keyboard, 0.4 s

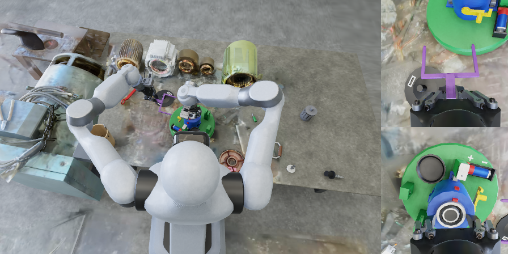R 25 1140 681, 7 97 24, -96 0 27, 61. L -188 1177 796, 35 93 10, -24 19 -95, 18. Camera 1291, 1 89 46, 100 -1 0

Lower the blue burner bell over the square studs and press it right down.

R> x41 L> d36 f17 s17 k7 e8 l2 x18
